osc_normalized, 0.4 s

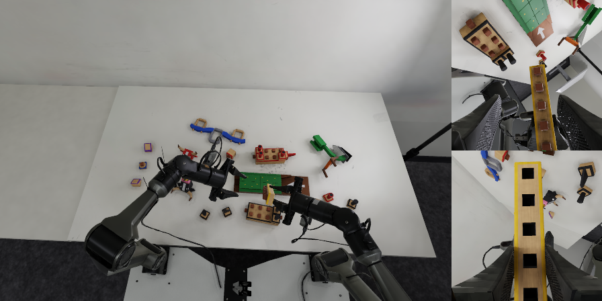R 181 -96 248, 46 77 -45, -85 24 -46, 31. L 215 11 223, 2 -79 -62, 75 -39 53, 60. Camera -81 34 996, 48 3 -88, 4 -100 -1

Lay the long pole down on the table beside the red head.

[0.001, -0.001, -0.001, 0.000, 0.000, 0.000, 1.00, -0.118, -0.075, 0.213, -0.216, 0.149, 0.047, -0.19]
